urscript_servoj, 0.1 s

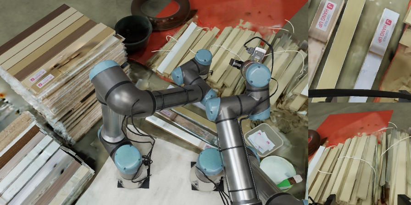R joints -78 -41 -123 -62 75 -152, 345 -317 446, 70 -12 -70, -32 -94 -15, 88. L joints 36 -83 113 -123 -87 47, 419 -143 145, 9 -1 -100, 98 -18 9, 87. Camera -472 22 1418, 54 4 -84, 4 -100 -2
servoj([-1.3657, -0.7226, -2.1443, -1.0821, 1.3069, -2.6564]) # right
rq_move(0) # right
servoj([0.6258, -1.4536, 1.9642, -2.1416, -1.5097, 0.8175]) # left
rq_move(1) # left

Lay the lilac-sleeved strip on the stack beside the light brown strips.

servoj([0.6087, -1.3258, 1.9689, -2.2274, -1.5560, 1.0787]) # left
